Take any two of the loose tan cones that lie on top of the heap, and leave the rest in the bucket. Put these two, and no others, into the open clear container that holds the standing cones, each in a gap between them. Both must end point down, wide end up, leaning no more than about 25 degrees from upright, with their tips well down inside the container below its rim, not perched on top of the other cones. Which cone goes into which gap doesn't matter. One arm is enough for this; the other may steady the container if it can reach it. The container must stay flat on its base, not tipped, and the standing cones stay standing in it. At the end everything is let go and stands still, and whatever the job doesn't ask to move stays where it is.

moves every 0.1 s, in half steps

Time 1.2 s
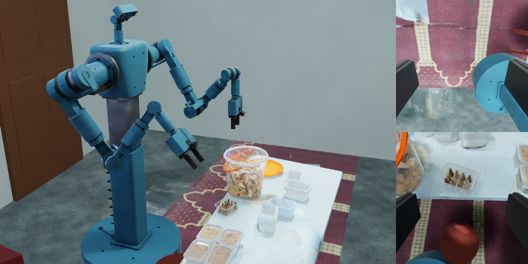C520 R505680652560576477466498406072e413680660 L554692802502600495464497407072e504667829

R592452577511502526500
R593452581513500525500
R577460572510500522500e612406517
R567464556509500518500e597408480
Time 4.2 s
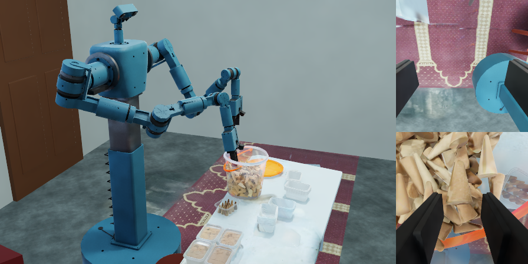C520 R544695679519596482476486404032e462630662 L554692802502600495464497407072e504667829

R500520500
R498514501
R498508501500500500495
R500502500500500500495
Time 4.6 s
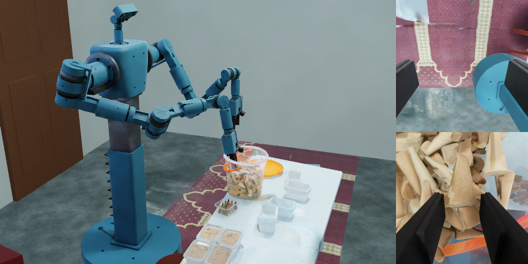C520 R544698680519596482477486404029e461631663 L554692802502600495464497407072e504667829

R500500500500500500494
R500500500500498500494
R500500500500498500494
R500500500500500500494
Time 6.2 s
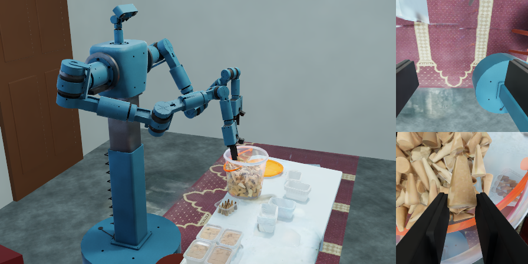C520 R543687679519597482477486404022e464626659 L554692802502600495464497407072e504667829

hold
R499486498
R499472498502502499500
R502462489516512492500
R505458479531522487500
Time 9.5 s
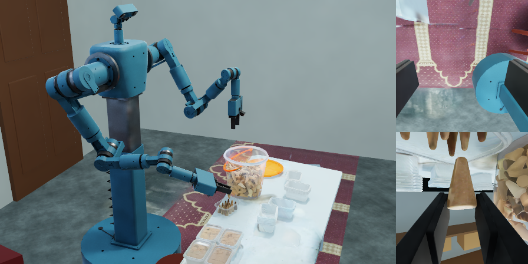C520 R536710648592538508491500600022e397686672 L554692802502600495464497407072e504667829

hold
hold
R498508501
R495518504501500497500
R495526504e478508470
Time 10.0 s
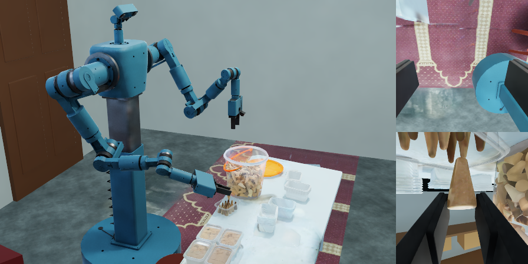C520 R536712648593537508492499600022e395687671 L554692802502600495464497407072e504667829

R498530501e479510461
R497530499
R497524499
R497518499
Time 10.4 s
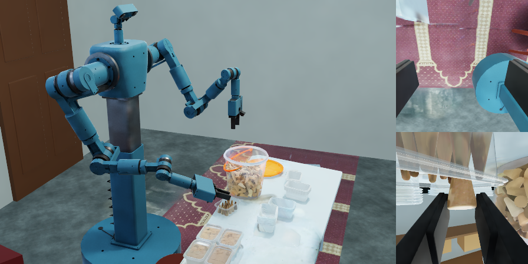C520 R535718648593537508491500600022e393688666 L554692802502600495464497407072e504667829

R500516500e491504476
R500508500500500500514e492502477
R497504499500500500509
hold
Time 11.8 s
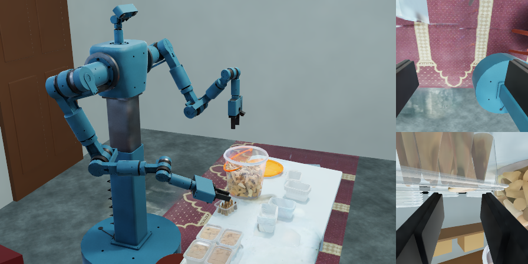C520 R535718648593537508491499600031e392688663 L554692802502600495464497407072e504667829

R498446501494494494500
R495428504488490490500e482504456
R489420504479478490495e481504420
R486414507472468493495
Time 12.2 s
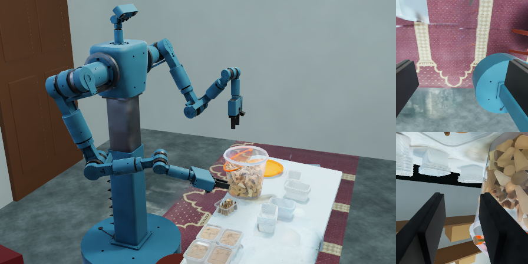C520 R533703650593533516479511597028e389688652 L554692802502600495464497407072e504667829

R486420509464464494495
R492424513459460494500
R497434516458458496500
R503438520454458497500
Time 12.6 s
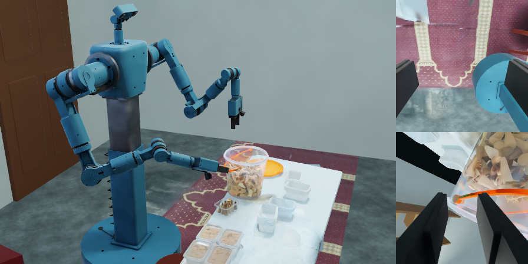C520 R532689654587537532455535582024e393684629 L554692802502600495464497407072e504667829

R513446525452456496500
R521452529452454496500
R527460528451456499500
R535462532452456496500
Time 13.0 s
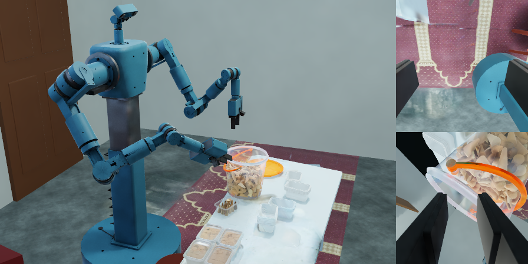C520 R536679662572552546431561539024e413667609 L554692802502600495464497407072e504667829

R538474533452456496500
R542484534451458499500
R546488534452458498500
R545494537452456498500
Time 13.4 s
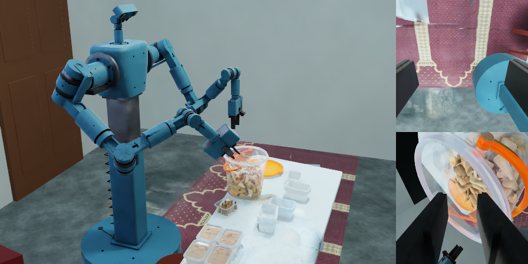C520 R544677669557569545427567489024e435650608 L554692802502600495464497407072e504667829

R545502537451456499500e594432555
R545508537450456497500e584442572
R543510537452456498500
R538520535449458499500
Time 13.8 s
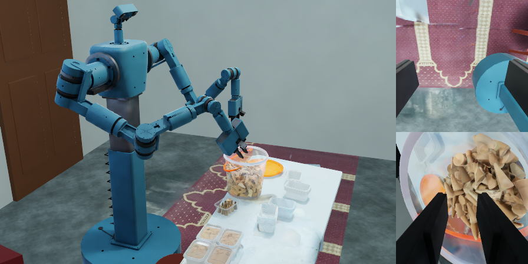C520 R553681676544584533439554442024e453636622 L554692802502600495464497407072e504667829

R535522532447458500500
R534526528447458500500e552456613
R529534521445462501500e536470623
R522536530446462503500
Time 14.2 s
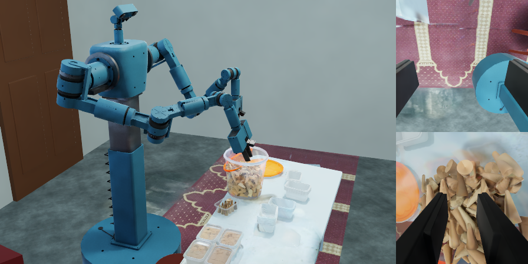C520 R560688680536593508463522410024e463626644 L554692802502600495464497407072e504667829

R514534521453470500500
R506534511461480499500
R501532508478488499500
R500530506493496498500
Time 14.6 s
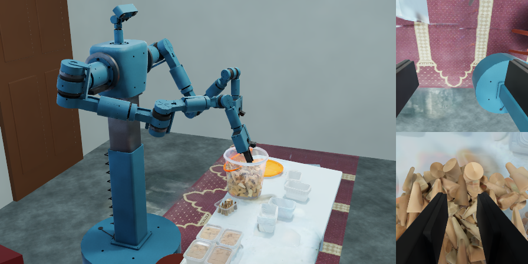C520 R562694683537592491476501403024e464624660 L554692802502600495464497407072e504667829

R500518500
R498504501
hold
hold
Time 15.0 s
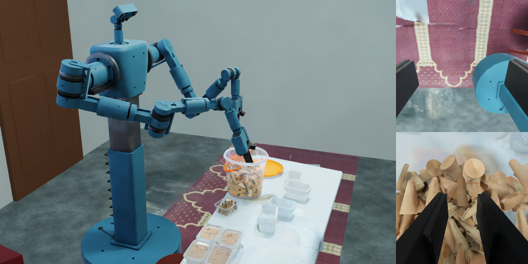C520 R562696683537592491476500403024e464625661 L554692802502600495464497407072e504667829

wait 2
R501510502
R499522503
R498526501
R498522501498498501500
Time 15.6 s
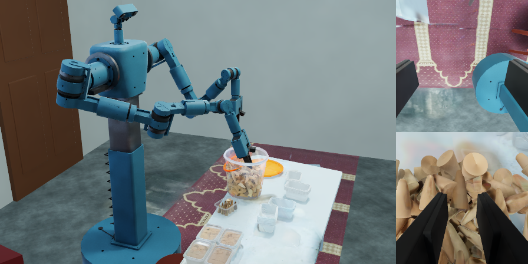C520 R562700683538592491476500403024e463627662 L554692802502600495464497407072e504667829

R498518501
R501516502
R500508500500500500495
R498502501500500500495
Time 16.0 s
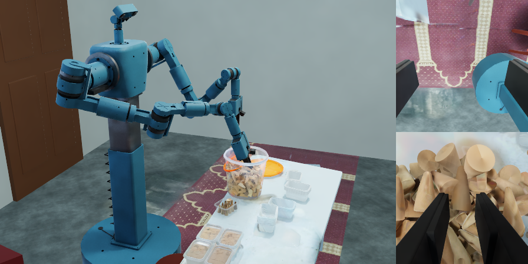C520 R562702683538592490477499403021e463627664 L554692802502600495464497407072e504667829

R500500500500500500494
R500500500500500500494
R500500500501500502494
R500500500500500500494
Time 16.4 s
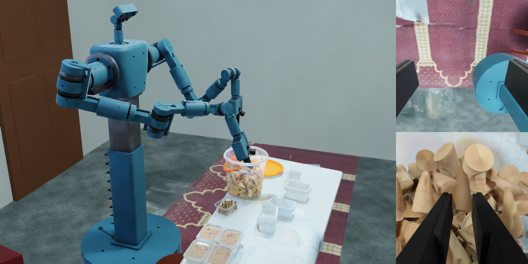C520 R562702683537592490477500403016e463627664 L554692802502600495464497407072e504667829

R500498500499500498495
R499502498501500502495
R500490500501500502507
R501478502
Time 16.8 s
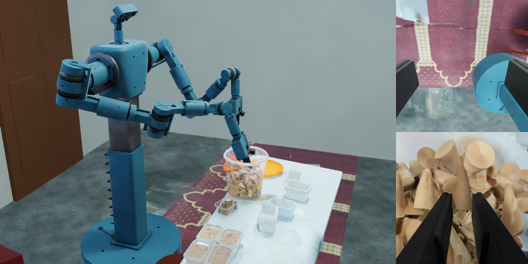C520 R561701683537593491477499403016e463626663 L554692802502600495464497407072e504667829

R500466500499500496500
R502450499
R502460499499500496500
R502468499
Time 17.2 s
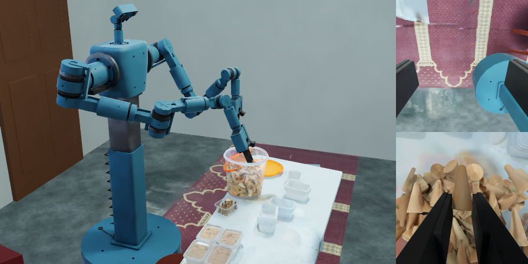C520 R561692683539591489476499403016e464624659 L554692802502600495464497407072e504667829

R499486498
R499496498
hold
hold
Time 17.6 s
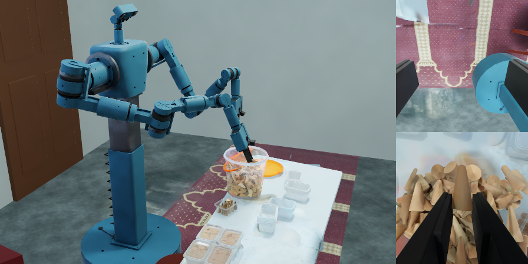C520 R561691683539591489476499403016e464624657 L554692802502600495464497407072e504667829

hold
R499488498501500497500
R499474498503502497500
R490464484515512499500
R482454468527522499500
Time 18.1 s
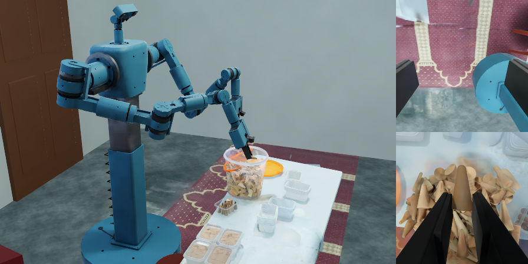C520 R560687682540591492472504404016e464624652 L554692802502600495464497407072e504667829

R479458454537528502500
R475464443544536505500e478534421
R474474441544538505500e469546433
R474484441547538506500
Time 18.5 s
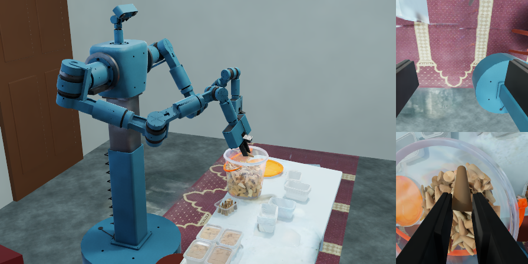C520 R555677670539591513446534423016e459631633 L554692802502600495464497407072e504667829

R472492436545540507500
R472500436545542507500
R473510437544542510500e453560459
R472518442546542509500e451564471
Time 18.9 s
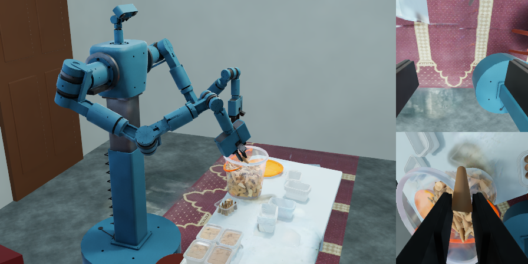C520 R549678657541586532424551460016e450641621 L554692802502600495464497407072e504667829

R471528451546544511500
R471532451543544512500
R472538457543544512500
R471542462543544512500
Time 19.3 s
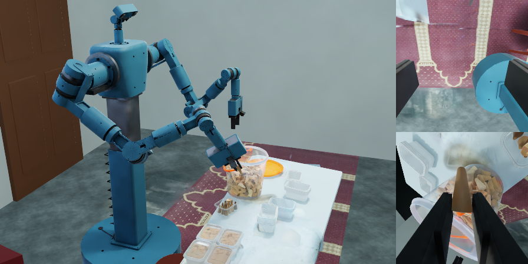C520 R544683648546578543414551500016e440652616 L554692802502600495464497407072e504667829

R471548466543544514500
R472550470542544515500
R471554472542544515500e443560519
R471556479540542515500e446556526
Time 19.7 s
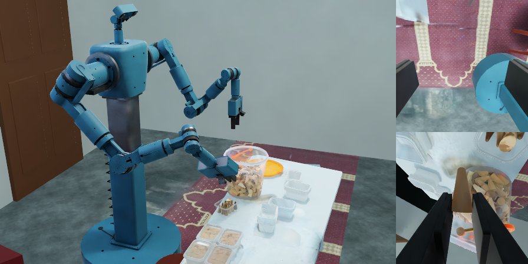C520 R538695640556566550419531550016e425666617 L554692802502600495464497407072e504667829

R473560484538542518500
R473562484537542519500
R479556490528532518500
R486550497521522516500
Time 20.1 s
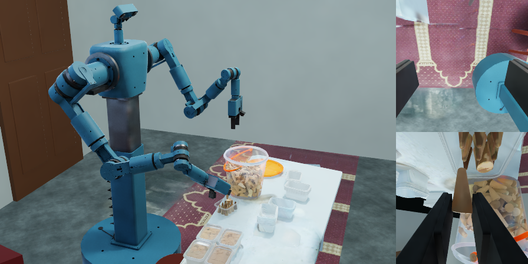C520 R533707637561562549434506575016e416674622 L554692802502600495464497407072e504667829

R491540499512510509500
R496532501504502505500
R500516500
R501502502
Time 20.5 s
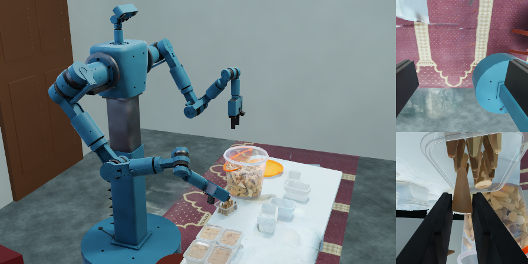C520 R532713637560563549436501577016e415675624 L554692802502600495464497407072e504667829

hold
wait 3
R501508502502500495500
R500520506507500491500
R498530505505500496500
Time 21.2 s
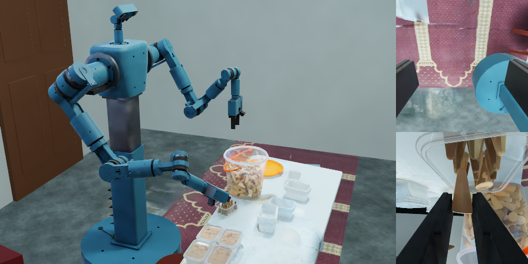C520 R533715638563559551436501577016e414676624 L554692802502600495464497407072e504667829

R499530503
R499524503
R498518501
R500510500500500500514
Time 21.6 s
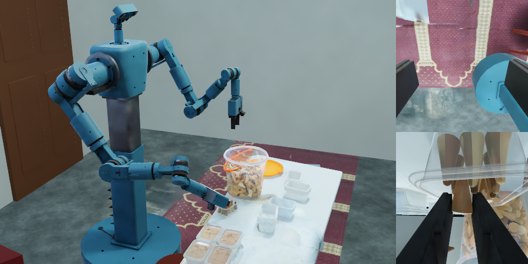C520 R532720638563559551436501577019e414676625 L554692802502600495464497407072e504667829

R500502500500500500509
hold
hold
hold
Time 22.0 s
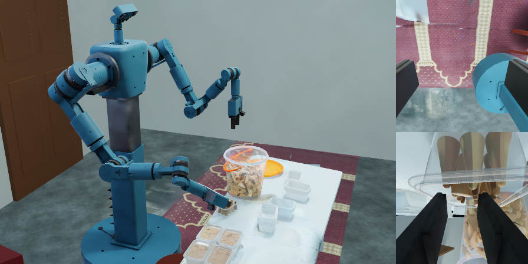C520 R532720638563559551436501577025e414676625 L554692802502600495464497407072e504667829

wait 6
R500488500
R500474500
R494460496490500512500
R486450490480500526500
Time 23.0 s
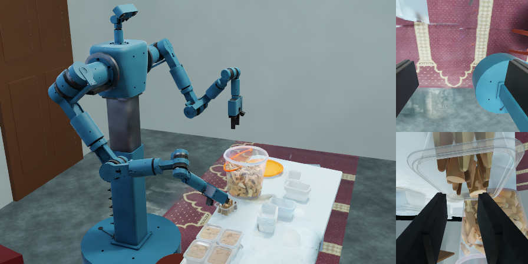C520 R531716638559563549437499577025e414676624 L554692802502600495464497407072e504667829

R484446486475498526540
R484444486475498526540
R490456491482500519534
R495470493487500511518
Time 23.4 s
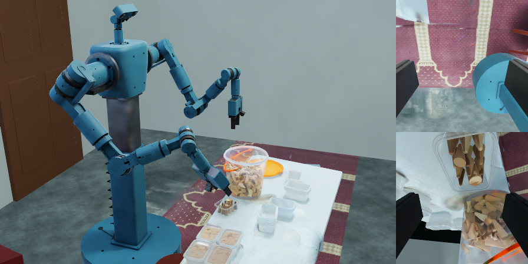C520 R528704636546580538436501577068e423668620 L554692802502600495464497407072e504667829

R497486497494500506500
R500496500
hold
hold
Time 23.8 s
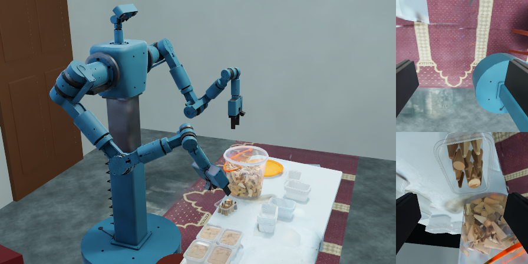C520 R527704635543583536436500577071e425667620 L554692802502600495464497407072e504667829

hold
hold
hold
hold
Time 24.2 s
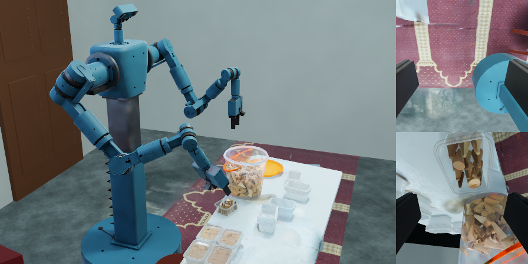C520 R527704635543583536436500577071e425667620 L554692802502600495464497407072e504667829

hold
hold
hold
hold
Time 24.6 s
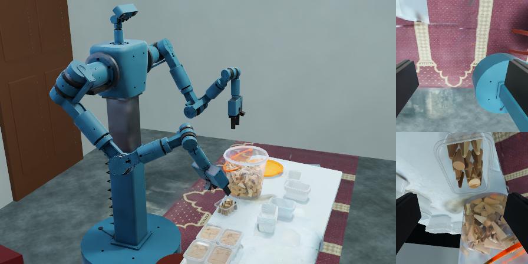C520 R527704635543583536436500577071e425667620 L554692802502600495464497407072e504667829

hold
hold
hold
hold
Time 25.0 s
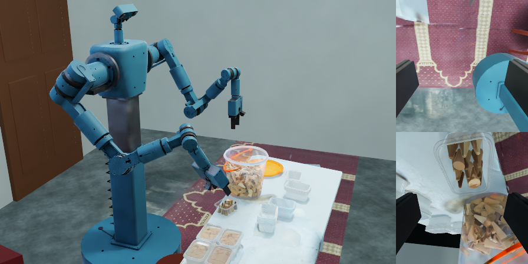C520 R527704635543583536436500577071e425667620 L554692802502600495464497407072e504667829

done
